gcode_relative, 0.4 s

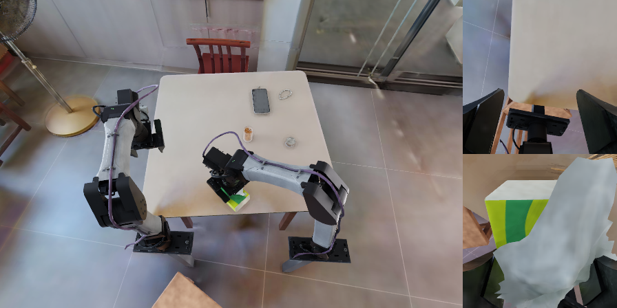R 175 37 70, 17 17 -97, 73 -69 0, 69. L 277 345 176, 28 8 -96, 26 -97 0, 86. Camera -163 19 920, 51 3 -86, 5 -100 -1

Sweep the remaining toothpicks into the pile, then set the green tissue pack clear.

T1 G91 G1 X-10.9 Y22.7 Z-19.7 A0.0 B0.3 C11.3 S28.1
T2 G91 G1 X0.0 Y0.0 Z0.0 A0.0 B0.0 C0.0 S86.6
